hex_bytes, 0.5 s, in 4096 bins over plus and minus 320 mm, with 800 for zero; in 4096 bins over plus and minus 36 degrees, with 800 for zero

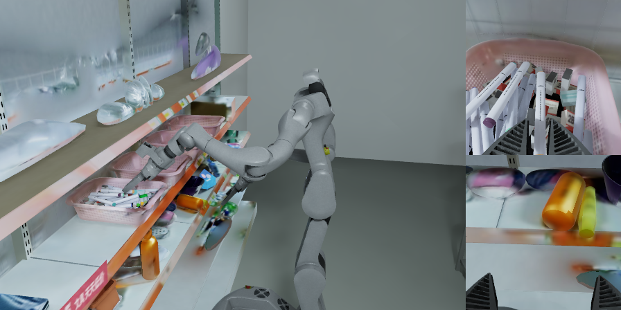R -42 1033 2108, -64 76 13, 19 0 98, 119. L -434 710 1547, -75 66 4, 6 1 100, 24. Base. Camera 803, 0 34 94, 100 0 0

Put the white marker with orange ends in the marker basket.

8008008008008008000208028028218008097EEFFF800800800
